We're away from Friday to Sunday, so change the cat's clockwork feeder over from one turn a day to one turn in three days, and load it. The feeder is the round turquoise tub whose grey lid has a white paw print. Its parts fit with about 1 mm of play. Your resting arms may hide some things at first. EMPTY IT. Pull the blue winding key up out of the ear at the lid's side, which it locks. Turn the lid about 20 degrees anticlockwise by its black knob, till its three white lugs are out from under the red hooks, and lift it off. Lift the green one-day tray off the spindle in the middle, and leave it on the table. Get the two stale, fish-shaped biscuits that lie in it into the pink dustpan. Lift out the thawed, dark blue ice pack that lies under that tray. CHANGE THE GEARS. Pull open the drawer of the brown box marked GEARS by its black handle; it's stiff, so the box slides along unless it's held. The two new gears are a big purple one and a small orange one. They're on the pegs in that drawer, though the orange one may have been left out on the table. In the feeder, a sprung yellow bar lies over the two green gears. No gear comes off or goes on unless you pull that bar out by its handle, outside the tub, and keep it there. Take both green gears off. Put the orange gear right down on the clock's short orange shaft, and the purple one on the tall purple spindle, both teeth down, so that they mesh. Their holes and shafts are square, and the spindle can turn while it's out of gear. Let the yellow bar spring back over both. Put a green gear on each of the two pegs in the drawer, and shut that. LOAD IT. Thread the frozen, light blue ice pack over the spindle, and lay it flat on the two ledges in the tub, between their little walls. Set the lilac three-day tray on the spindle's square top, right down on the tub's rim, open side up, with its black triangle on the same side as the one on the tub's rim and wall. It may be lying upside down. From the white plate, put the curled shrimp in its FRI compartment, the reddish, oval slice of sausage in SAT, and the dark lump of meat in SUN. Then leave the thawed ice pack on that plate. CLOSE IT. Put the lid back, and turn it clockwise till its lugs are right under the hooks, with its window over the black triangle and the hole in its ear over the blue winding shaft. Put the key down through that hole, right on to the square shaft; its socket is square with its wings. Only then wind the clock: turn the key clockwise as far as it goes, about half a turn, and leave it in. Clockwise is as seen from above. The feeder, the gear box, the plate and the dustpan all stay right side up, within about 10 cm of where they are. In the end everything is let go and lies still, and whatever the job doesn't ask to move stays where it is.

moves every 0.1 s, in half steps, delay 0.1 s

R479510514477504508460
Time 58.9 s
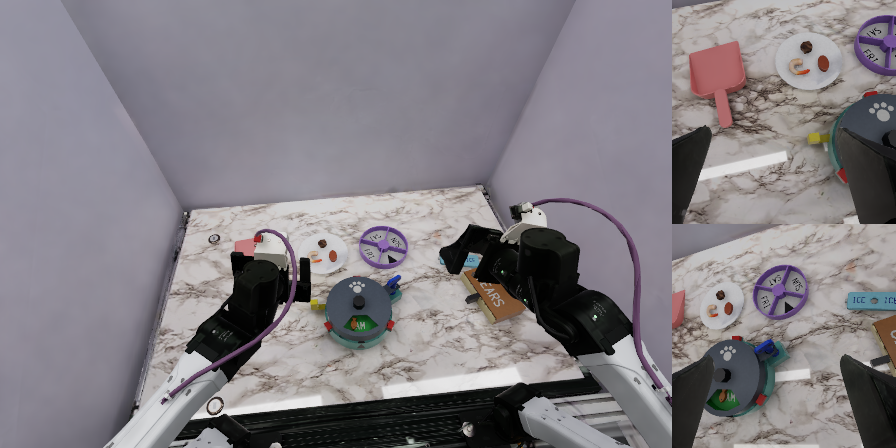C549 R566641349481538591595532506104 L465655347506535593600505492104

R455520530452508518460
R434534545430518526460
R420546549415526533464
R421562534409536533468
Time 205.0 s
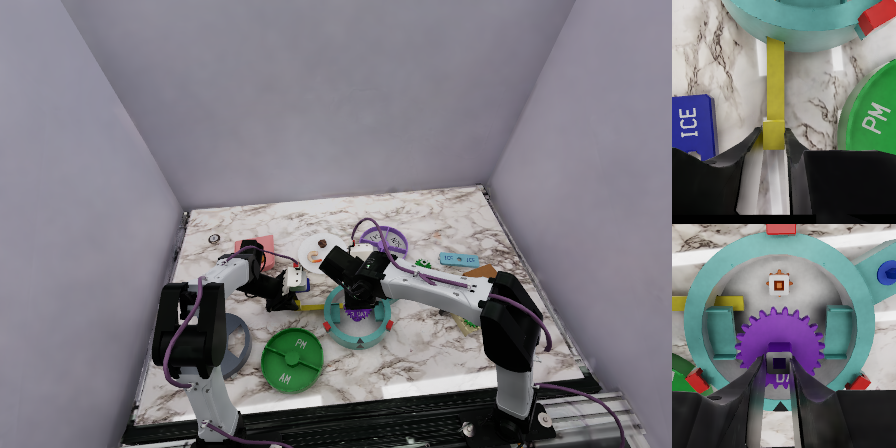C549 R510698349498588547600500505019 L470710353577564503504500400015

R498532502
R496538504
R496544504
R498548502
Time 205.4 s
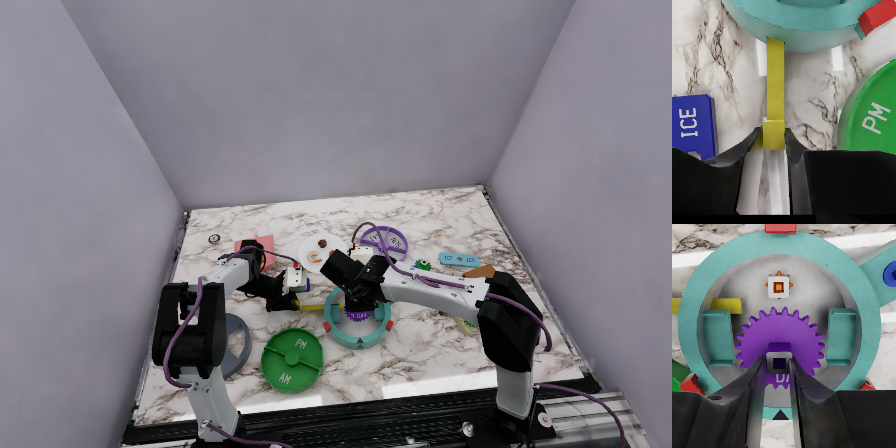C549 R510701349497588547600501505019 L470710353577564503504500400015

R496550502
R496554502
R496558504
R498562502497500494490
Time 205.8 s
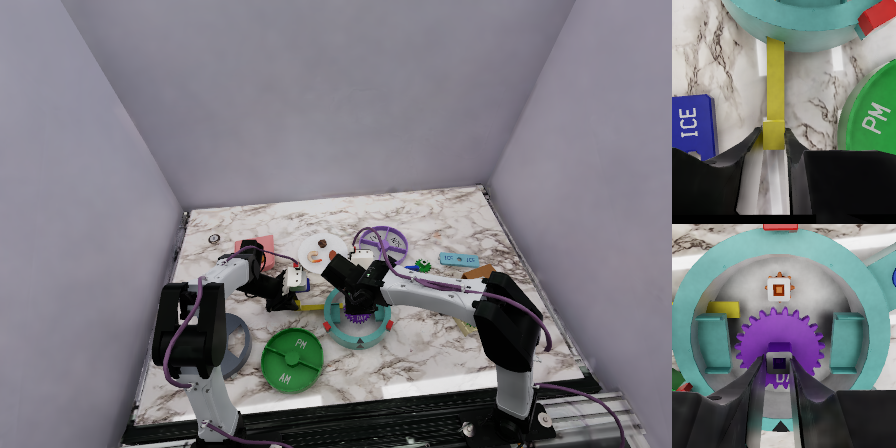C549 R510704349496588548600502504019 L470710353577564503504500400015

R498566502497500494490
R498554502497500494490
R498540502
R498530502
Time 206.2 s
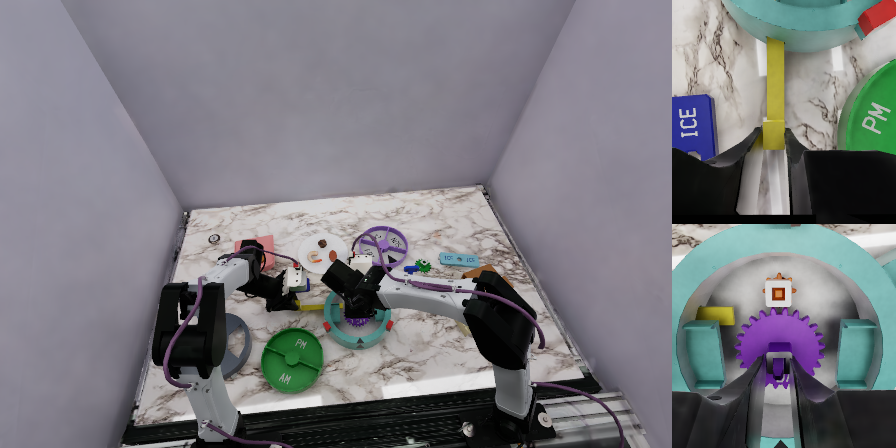C549 R510709349497588548600501504019 L470710353577564503504500400015

R498526500
R498526500
R500526500
R500524500
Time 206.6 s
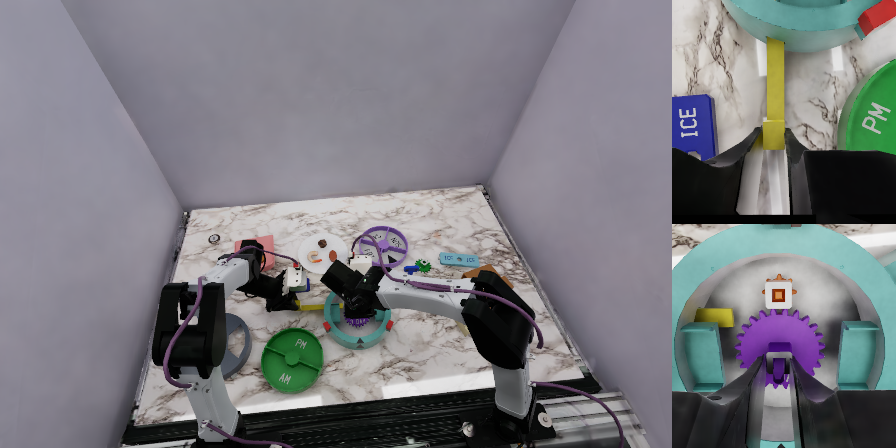C549 R510710349498588548600501504019 L470710353577564503504500400015

R500516500
R500506500
hold
hold
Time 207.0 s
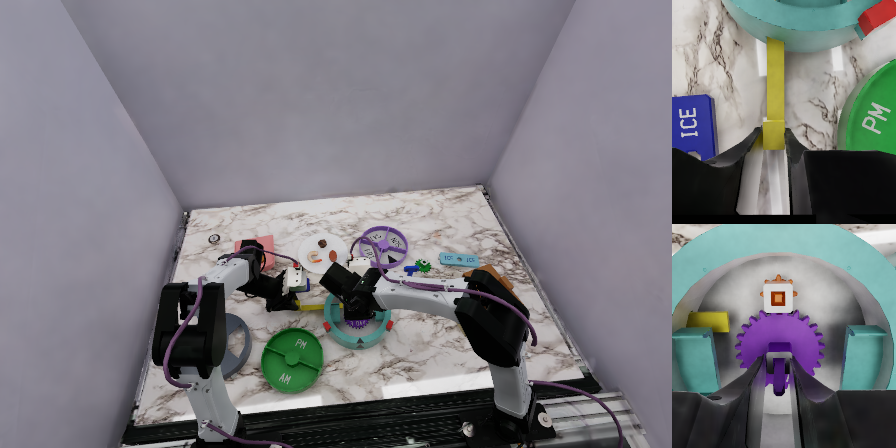C549 R510713349499588547600499504019 L470710353577564503504500400015

R500502500500498500515
R500500500500498500515
R500500500500498500513
hold
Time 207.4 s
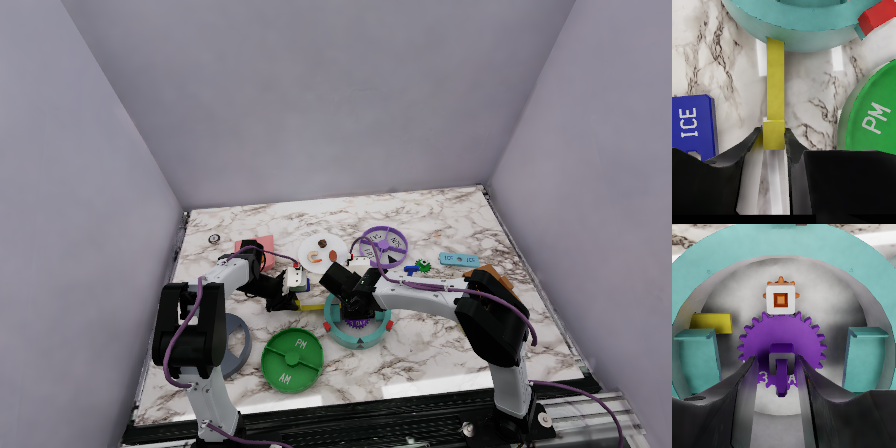C549 R509713349498588548600500504032 L470710353577564503504500400015

R504502496
R504502496
R504502496
R504480496
R502458498
R502438498
R498416502
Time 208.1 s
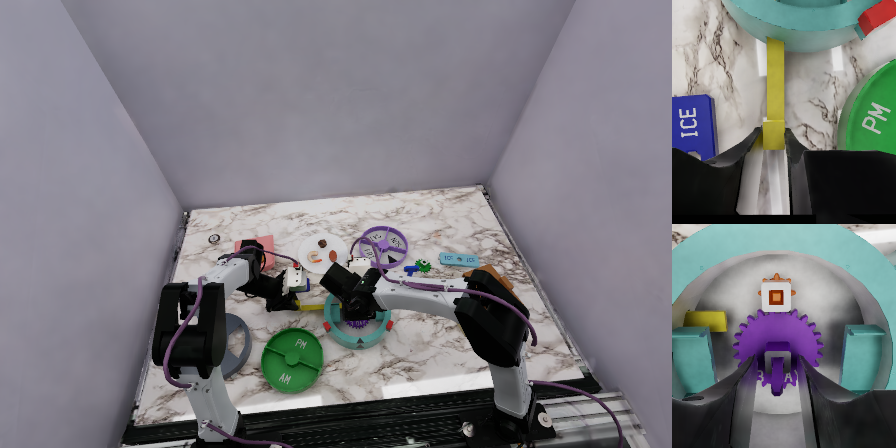C549 R511713349500589546600498505033 L470710353577564503504500400015

R498400506502502504500
R503394506503504506500
R530386523503514506500
R557380539503526506500
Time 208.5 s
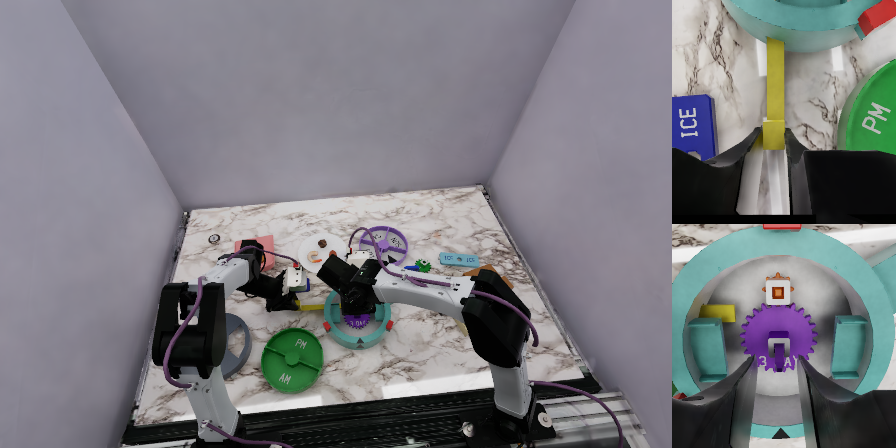C549 R510705349501589546600497505033 L470710353577564503504500400015

R595388568504544504500
R627398591504560504500
R650422603504574504500
R658438604504580502500
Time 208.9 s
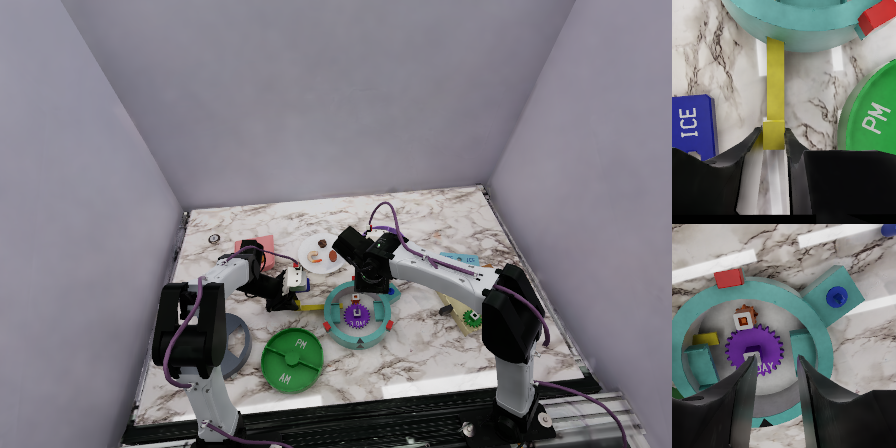C549 R522694360508589545599498486033 L470710353577564503504500400015

R650456599504580502500
R641472594504578502500
R627502587502570500500 L510502501
R620524578498566498500 L520500502
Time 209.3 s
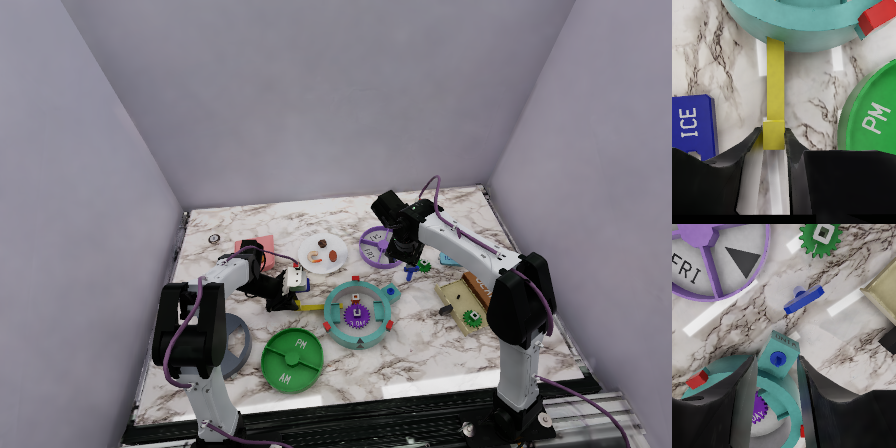C549 R545688377524588540586500449033 L470710353577564503504500400015

R606542571500558498500 L530500503
R595546568502552500500 L536500503
R566548550504538500500 L538500501
R539544539508526501500 L538500501
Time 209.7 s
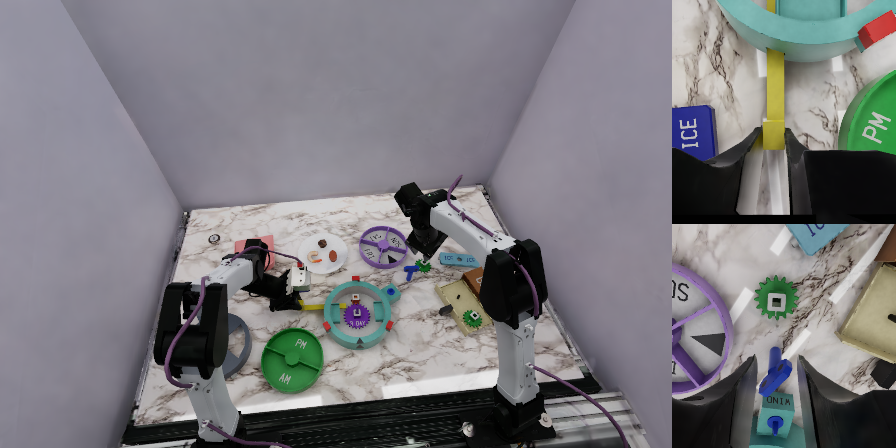C549 R562698386535589528569496427033 L473710353577564503503500400015

R516522529512516501500 L536500501
R506506521510510501500 L536500501
R503498512508506501500 L536500501
R503496508506506499500 L536500501
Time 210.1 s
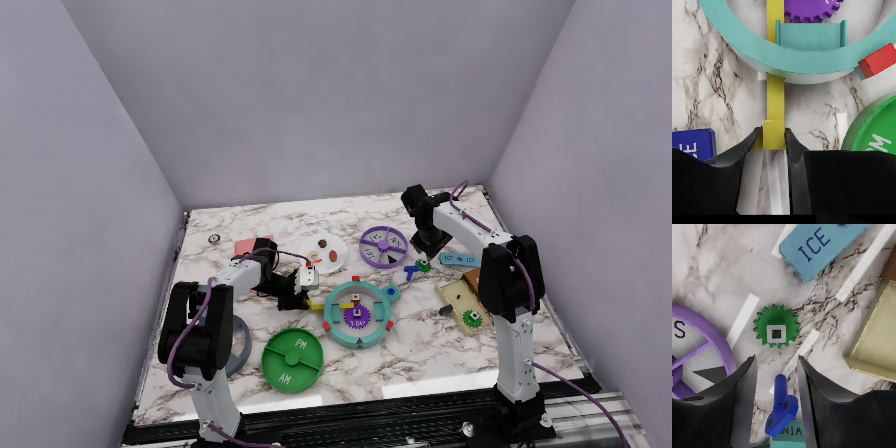C549 R565702390536589527563498423033 L478710353578563502503500400015

R504496504504504498500 L526500500
R506496502 L514500499
R506498501 L506500501
R504498500 L506502501
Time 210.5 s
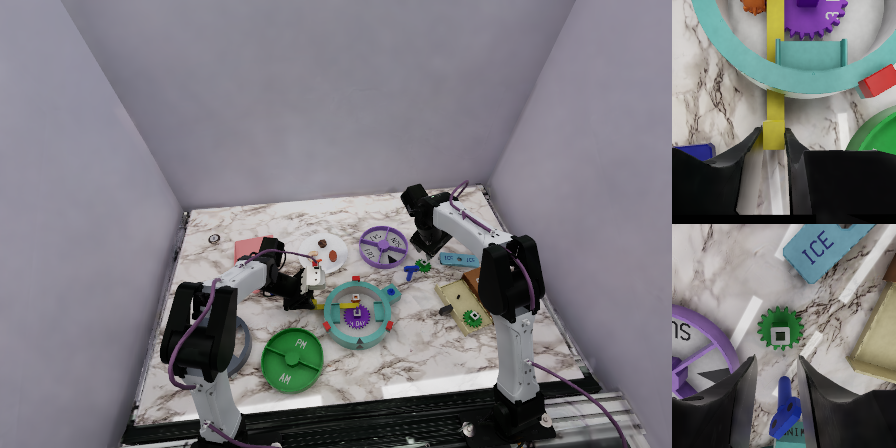C549 R565702391536589529563499422033 L481710354577564502503500400015

L506500501
L506502501
L506502501
L506502501
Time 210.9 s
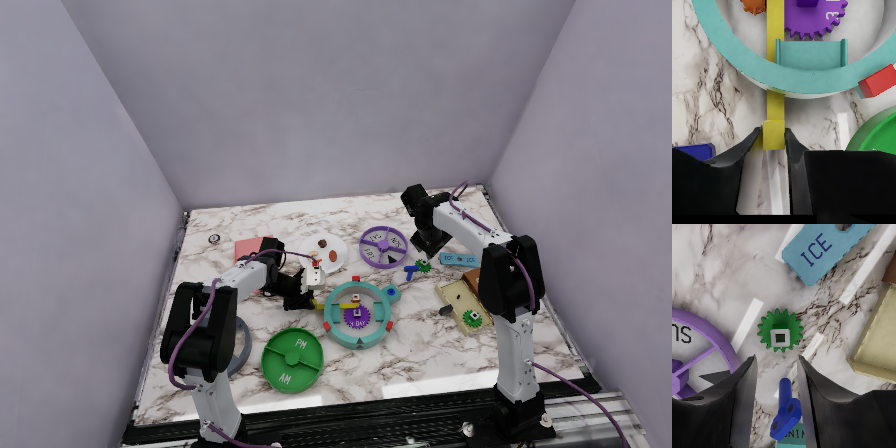C549 R566702391537588529562500421033 L481710354577564502503500400015

L506500501
L506500501
L506502501
L506502501
L506502501
R498516502500496502500 L506502501
R498534506500494502500 L506502501
R498544506502492502500 L506500501
R495544510502492502500 L506502501
R493540513504494504500 L506500501
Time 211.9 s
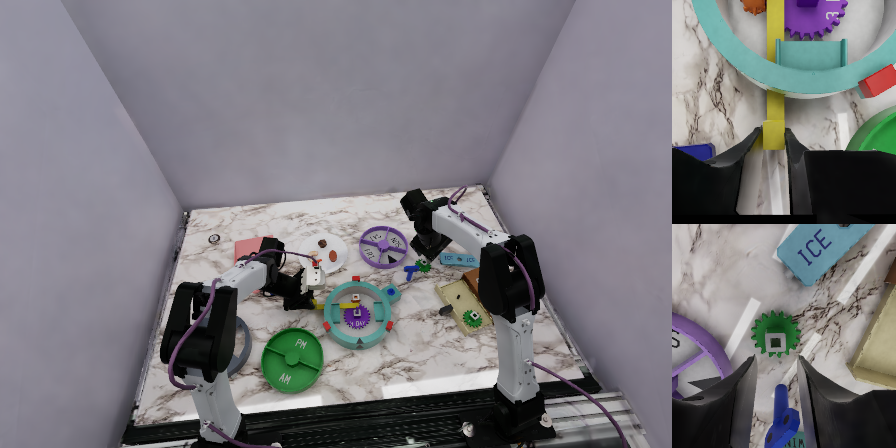C549 R566707390537588528563498422033 L481710354577564502503500400015

R493534515504496504500 L506500501
R493538511 L506502501
R496542506 L506502501
R496534504 L506502501
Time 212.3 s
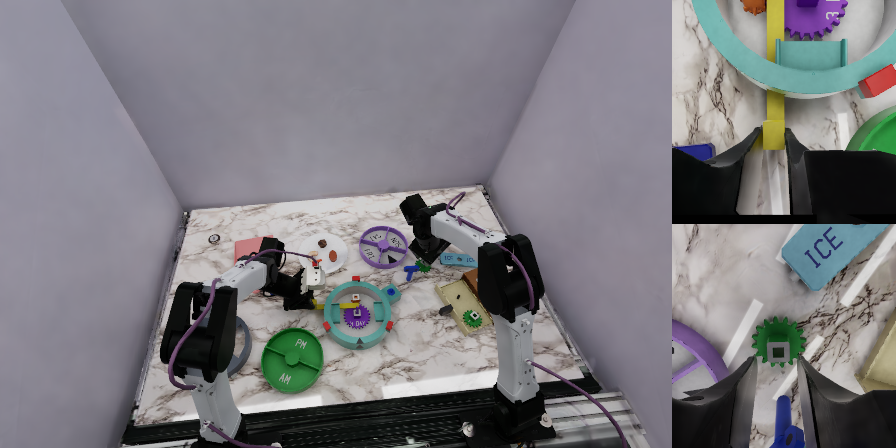C549 R566711391537588530563500422033 L481710354577564502503500400015

R496524506 L506502501
R495512508 L506502501
R495508508 L506502501
R496510504 L506500501
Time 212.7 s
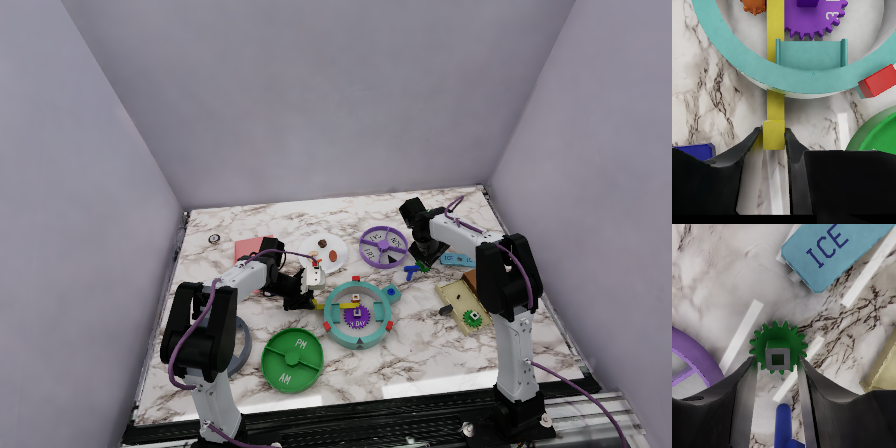C549 R566714391537588530563500422033 L481710354577564502503500400015

R498510504 L506502501
R498508502 L506502501
R498506502 L506500501
R498504500 L506502501
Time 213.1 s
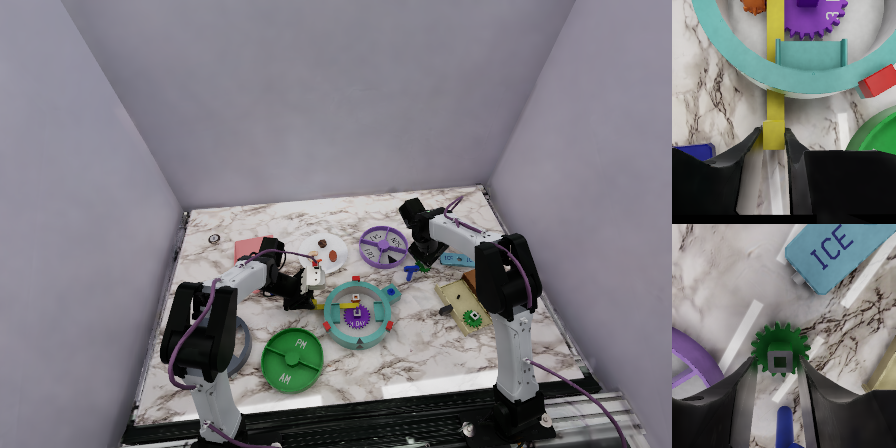C549 R566714391537588530564500423033 L481710354577564502503500400015

L506502501
L506502501
L506502501
L506502501
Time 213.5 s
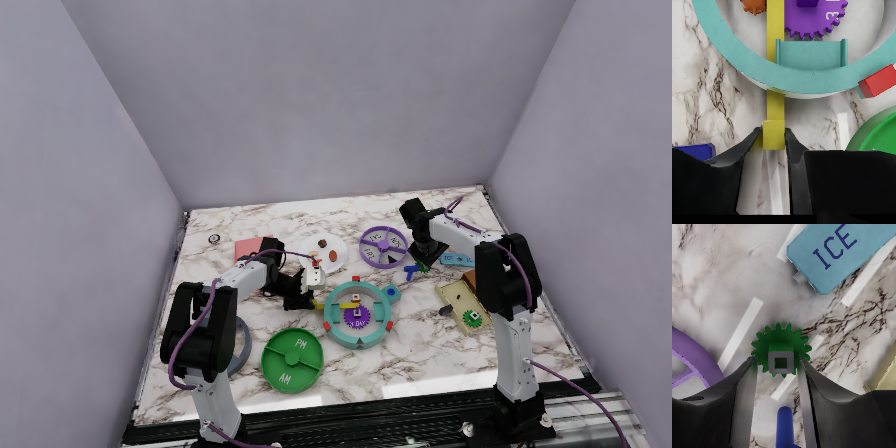C549 R565715391535589530564500423033 L481710354577564502503500400015

L506502501
R500500500498500500475 L506502501
R500500500498500500475 L506502501
R500500500498500500482 L506502501
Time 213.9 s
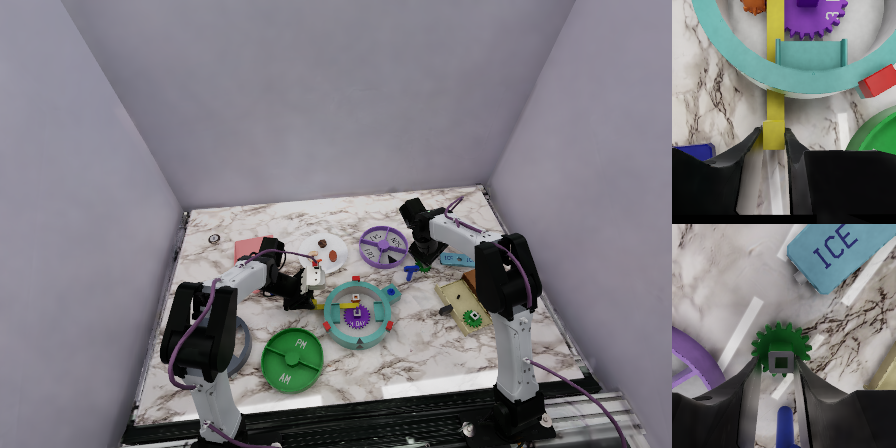C549 R565715391535589530564500423022 L481710354577564502503500400015

R500500500498500500490 L506502501
R500500500498500500490 L506502501
R500498500500500500490 L506500501
L506500501
L506502501
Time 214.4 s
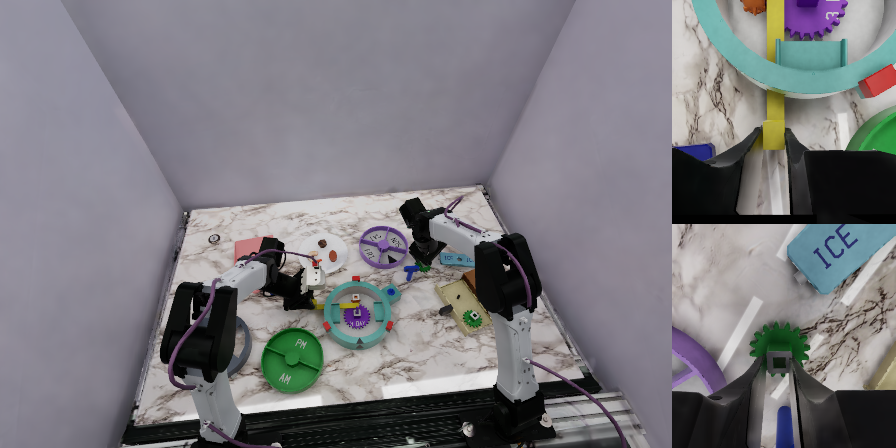C549 R565715391535589530564500423018 L481710354577564502503500400015

L506502501
L506502501
L506502501
L506500501
L506502501
L506502501
L506500501
L506502501
L506502501
L506502501
L506502501
R500474498 L506500501
R500450498 L506502501
R505412492500506500490 L506502501
R507378493504512500490 L506502501
R512352481504518500490 L506502501
R519336465504524498490 L506502501
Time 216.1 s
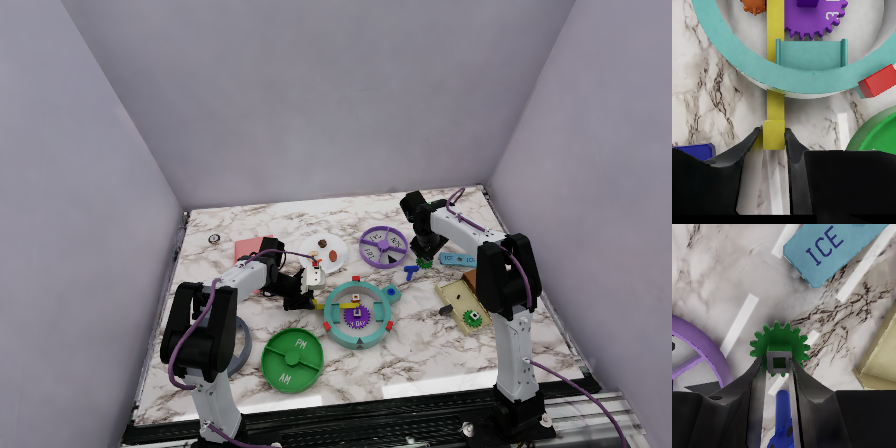C549 R565707391536589527563498423018 L481710354577564502503500400015

R533320437506538499490 L506502501
R546310411506548497490 L506502501
R569360371504562494490 L506502501
R589412343503572492490 L506502501
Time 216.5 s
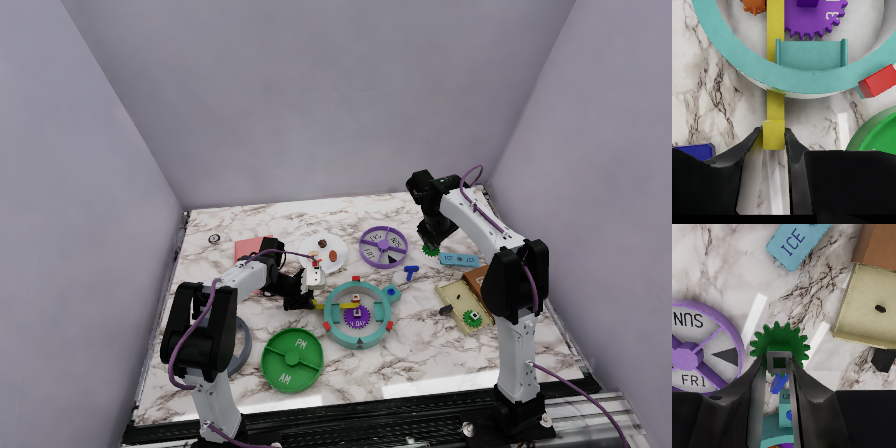C549 R567685386537590524552501414018 L481710354577564502503500400015

R591502353499568492490 L506502501
R580562384501562490490 L506500501
R553598438507546493490 L506500501
R534612479511536493490 L506502501
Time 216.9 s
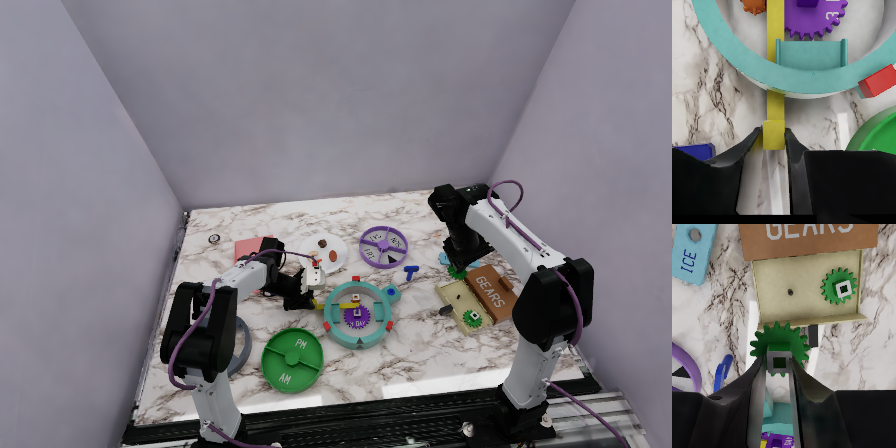C549 R579685362544590505525494403018 L481710354577564502503500400015

R521590508518524496490 L506502501
R519568518522518496490 L506502501
R518552522520512496490 L506500501
R520544520516508495490 L506502501
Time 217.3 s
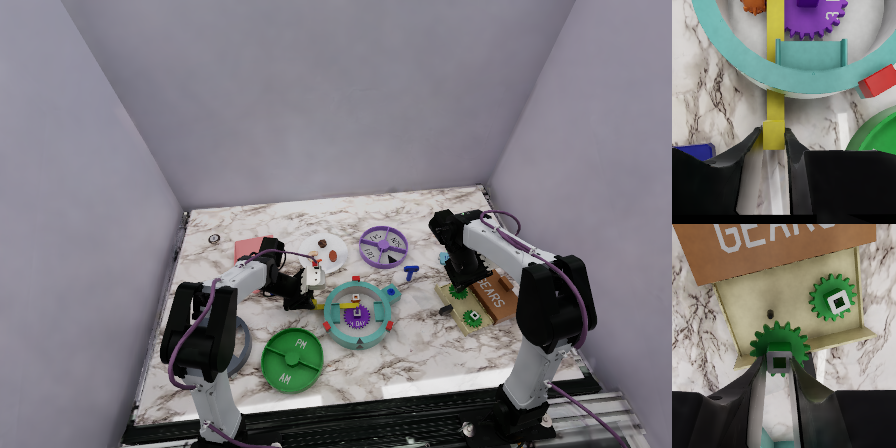C549 R582701359545589501514494401018 L481710354577564502503500400015

R518524520514506495490 L506502501
R515512513510504495490 L506502501
R511504509508502495490 L506502501
R510502503505502492490 L506502501
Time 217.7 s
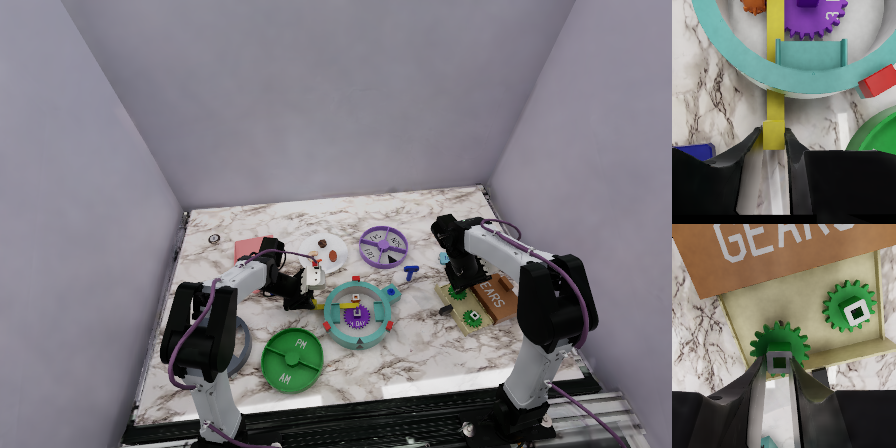C549 R583705361544590504511499401018 L481710354577564502503500400015

R512502499505502492490 L506502501
R512500497503502492490 L506502501
R510500497502502494490 L506502501
R508496501502502494490 L506502501
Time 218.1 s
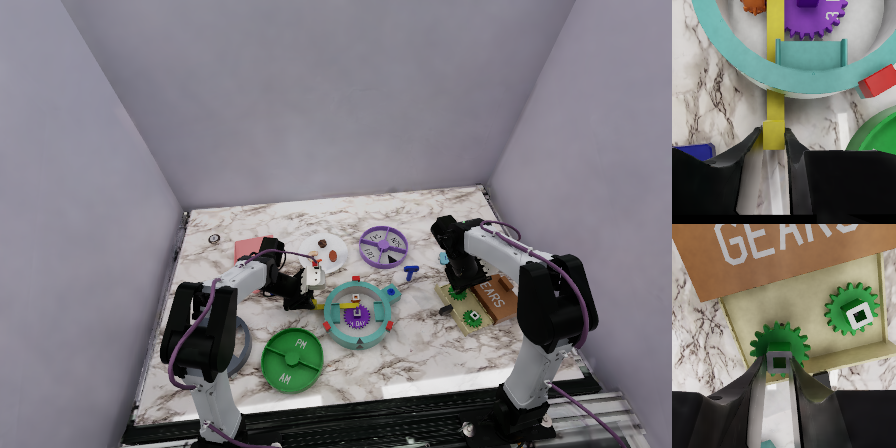C549 R584706361546589504511499401018 L481710354577564502503500400015

R504494502 L506502501
R502494502 L506502501
R500496500 L506502501
L506502501
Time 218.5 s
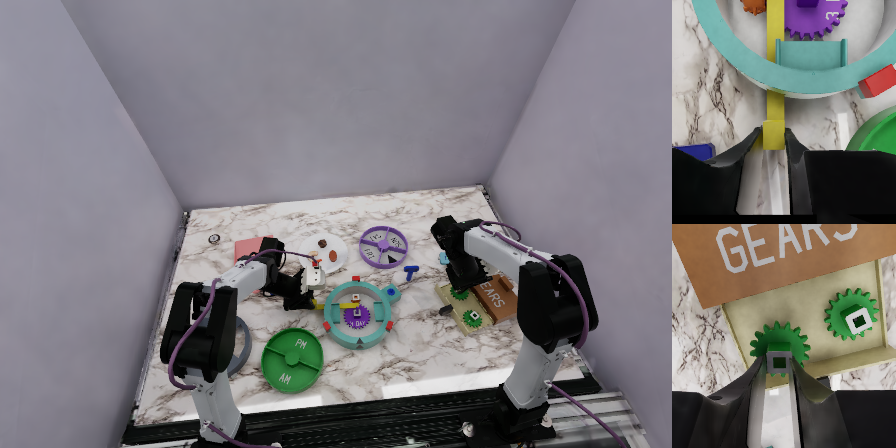C549 R585705362548588505510500400018 L481710354577564502503500400015

R498496500 L506502501
L506500501
L506502501
L506502501
L506502501
L506500501
L506500501
L506502501
L506502501
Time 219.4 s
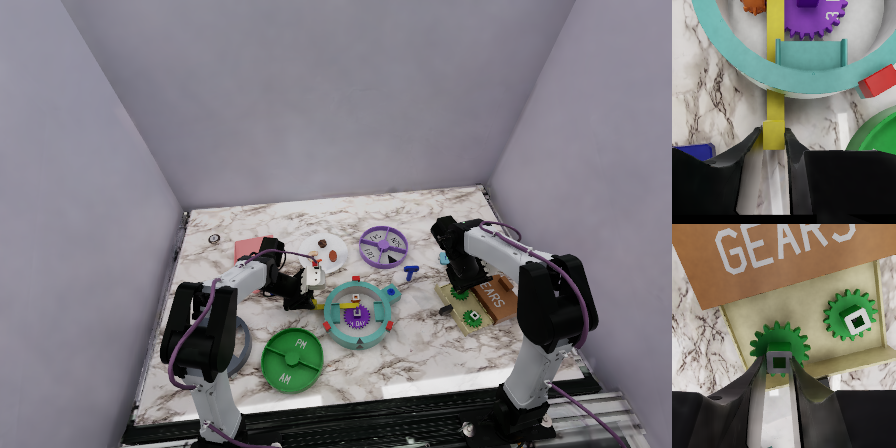C549 R585705361548588504510499400018 L481710354577564502503500400015

L506500501
L506502501
R502498500 L506502501
R508500499 L506502501
R506504499 L506502501
R506512499 L506502501
R506516497 L506502501
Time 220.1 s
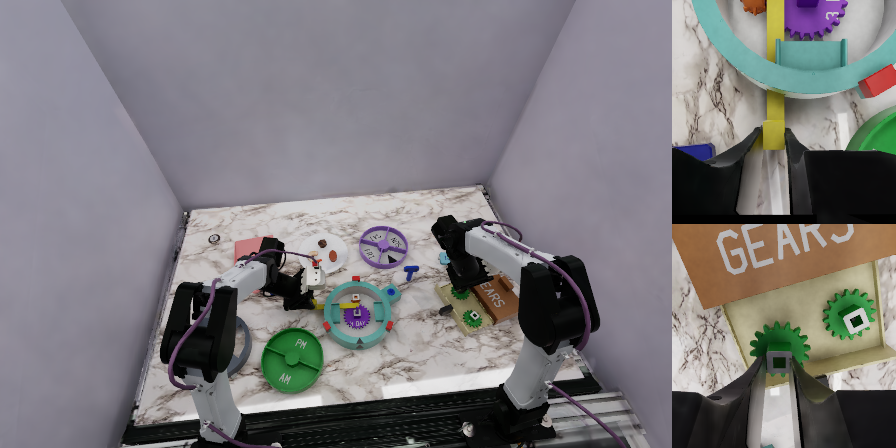C549 R585705361548588505510500400018 L481710354577564502503500400015

R506516497 L506502501
R506516495 L506502501
R504514494 L506500501
R504514494 L506502501
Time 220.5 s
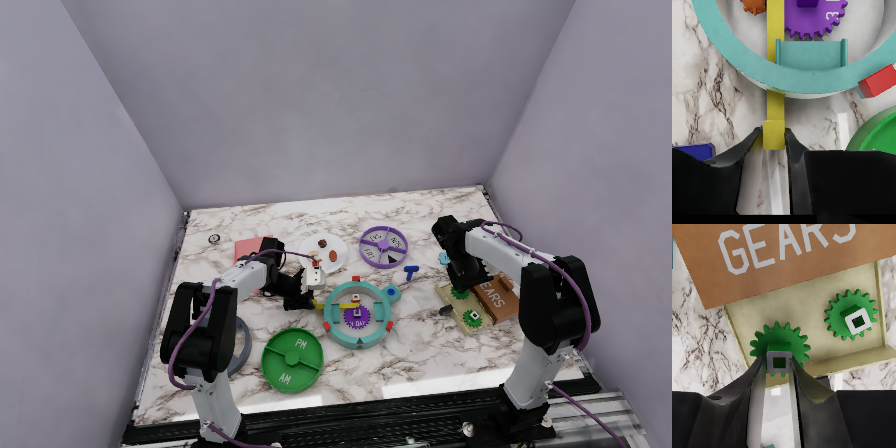C549 R585705362548588505510501400018 L481710354577564502503500400015

R506514495 L506502501
R504512496 L506502501
R504508498 L506502501
R500504502 L506502501
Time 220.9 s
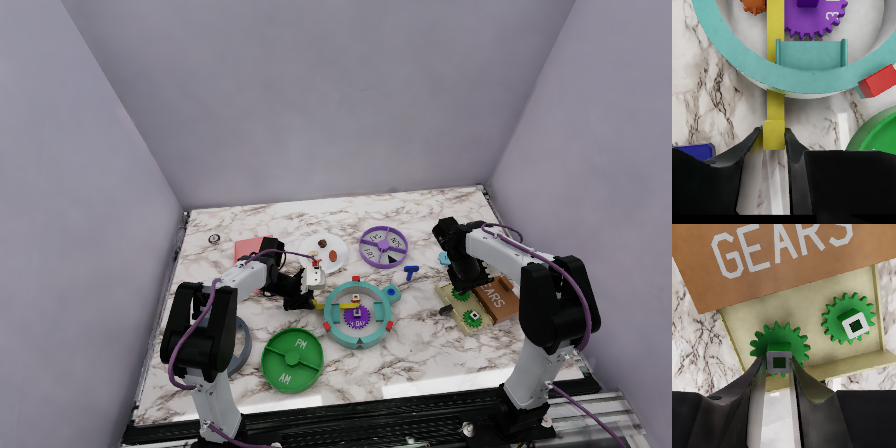C549 R586706361548588505510500400018 L481710354577564502503500400015

L506502501
L506502501
L506502501
L506502501
R500506498 L506502501
R500512498 L506502501
R500516498 L506502501
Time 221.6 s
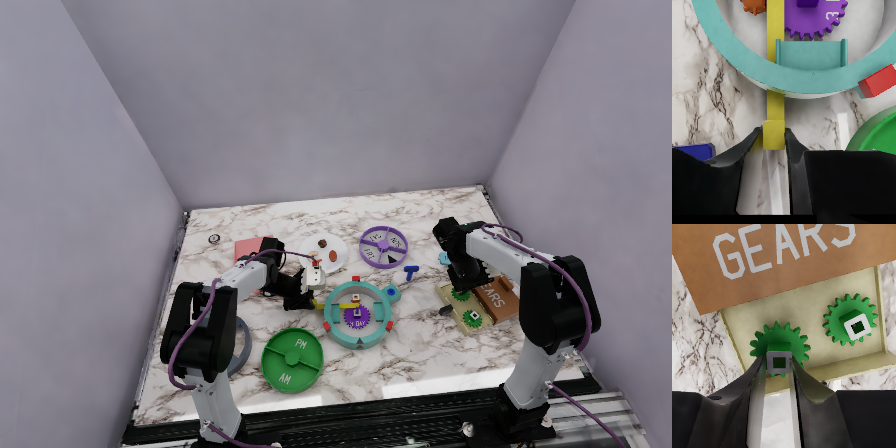C549 R586706361548588505510500400018 L481710354577564502503500400015

R500518498 L506502501
R500522500 L506502501
R500524502 L506502501
R500534502 L506502501
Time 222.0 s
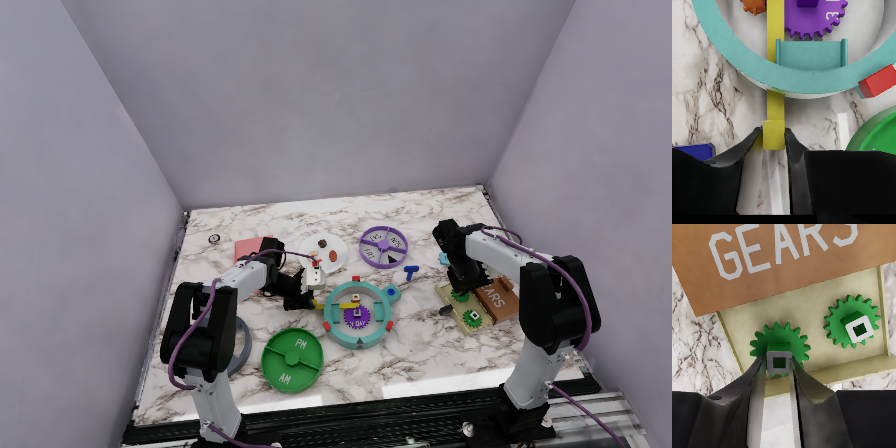C549 R586708361547588506510501401018 L481710354577564502503500400015

R500540502 L506500501
R500538500 L506502501
R500530500 L506502501
R500518502 L506502501
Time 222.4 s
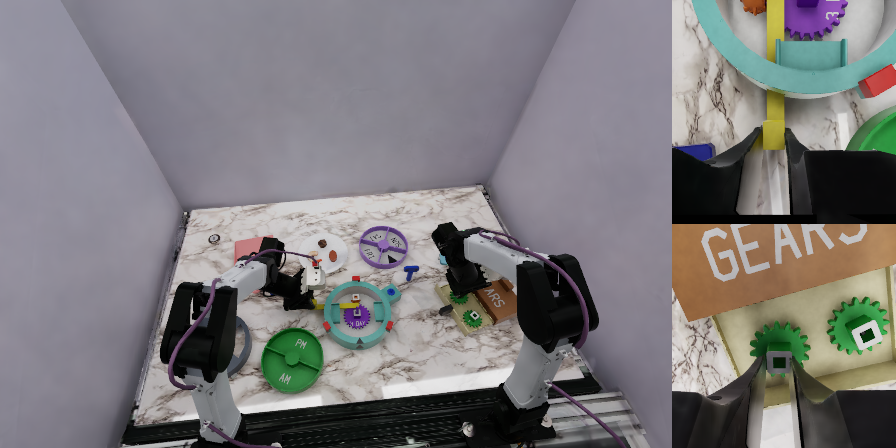C549 R586711361547588506510501401018 L481710354577564502503500400015

R500514500 L506502501
R500512498 L506502501
R500512498 L506502501
R500512498 L506502501
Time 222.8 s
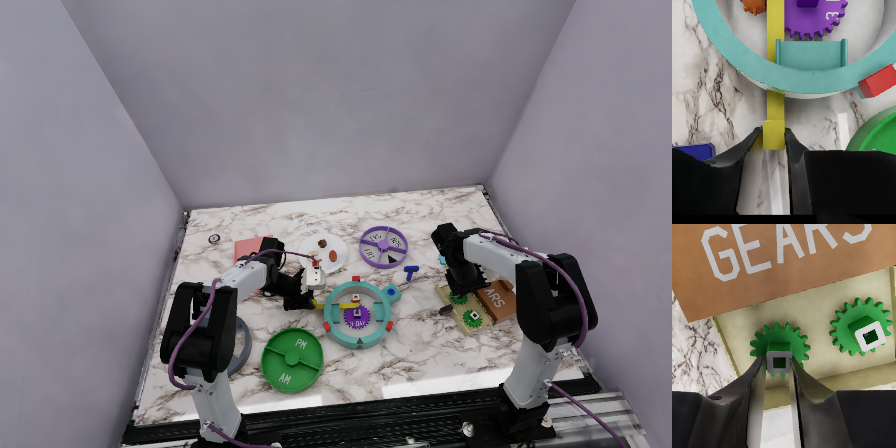C549 R586712361547588506510501401018 L481710354577564502503500400015

R500510498 L506500501
R500504498 L506502501
L506502501
L506502501
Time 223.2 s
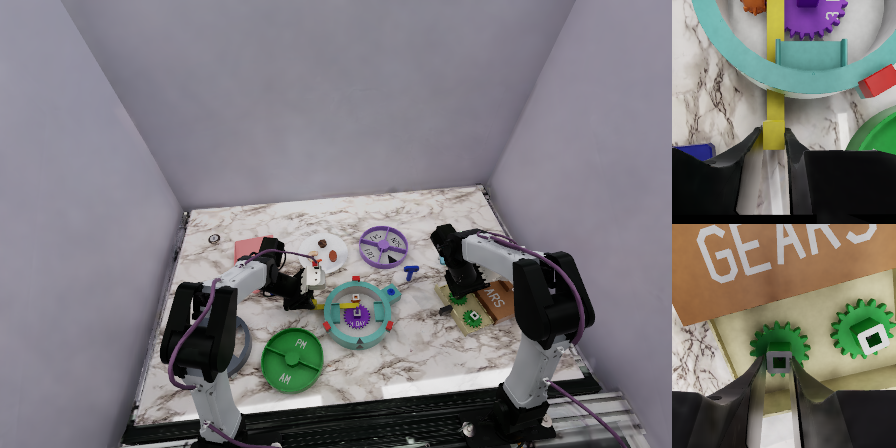C549 R586713361548588505510500401018 L481710354577564502503500400015

L506502501
L506502501
R500500498500500502519 L506502501500496500519
R500500498500500502519 L506502501500496500519
R500500498500500502517 L506500501500496500517
L517482507503500492500
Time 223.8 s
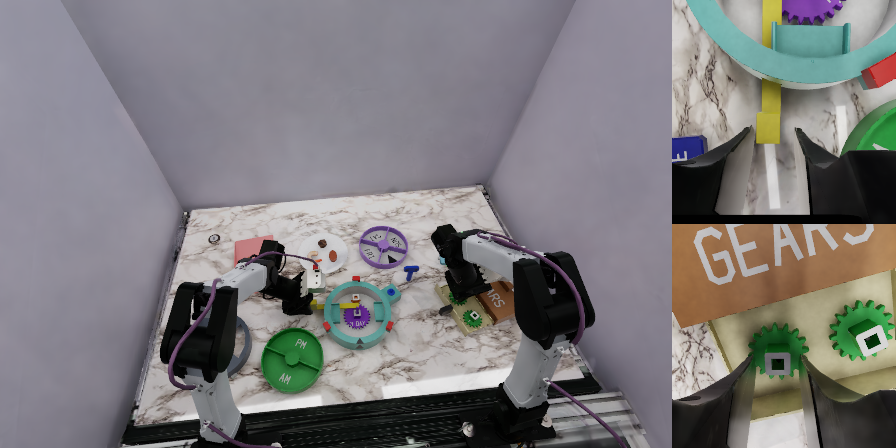C549 R586714361548588505510500400036 L479713352574568503505499400032

R496498502 L521474512505502488500
R496498502 L519474508505502488500
R496498502 L515476507505502490500
R498476502 L513456507503502490500
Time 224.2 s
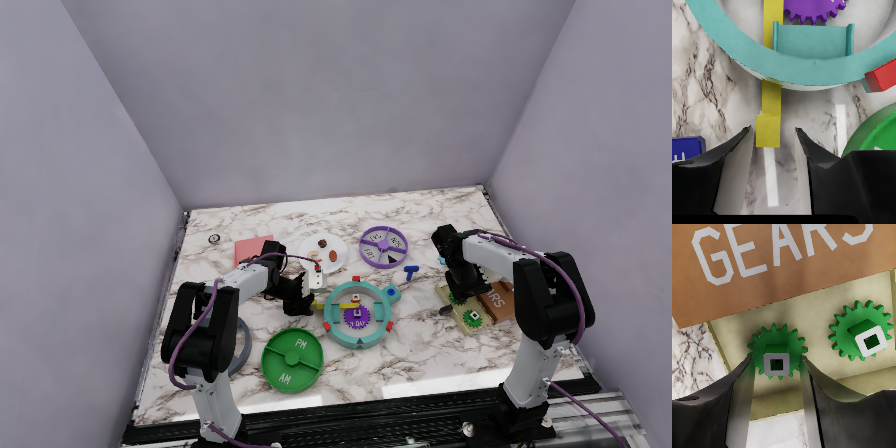C549 R586714361547588504510500400036 L480714353573568504506499400033

R498454502 L512438503503502492500
R502434502500496500500 L508422503502502494500
R503416506502490502500 L504416494
R511410509504474504500 L529412486499500494500
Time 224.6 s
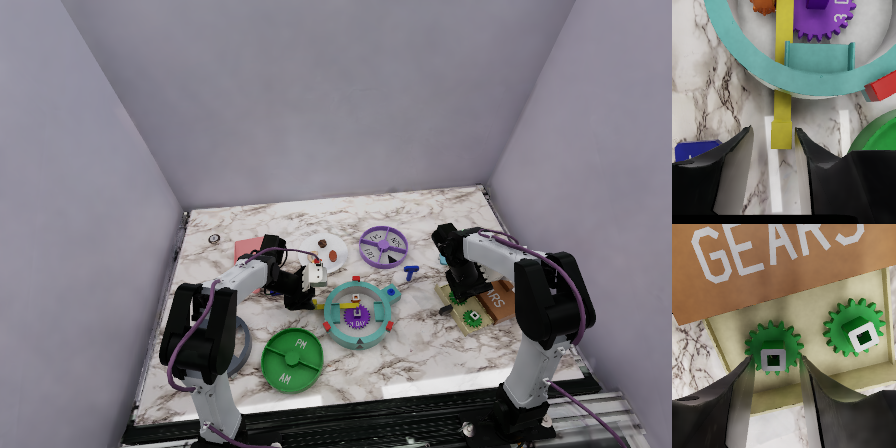C549 R586711361547588504511498401036 L481707355575566505506501400033

R520414506501460506500 L556412481497498492500
R532422507497438510500 L604418477495492488500
R539426511495420512500 L640420478495488484500
R543436518493402513500 L664430488500482480500
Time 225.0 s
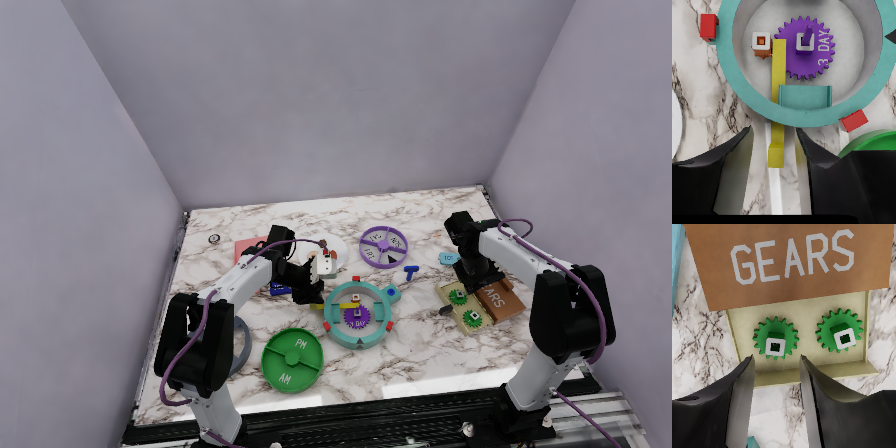C549 R590700361542590511528499404036 L491696353578563504505501400033

R544446522493390515500 L671444498502474480500
R542456524491382513500 L672462510504466480500
R542462528491376513500 L673476519504462480500
R541462534491374513500 L677492525506460478500
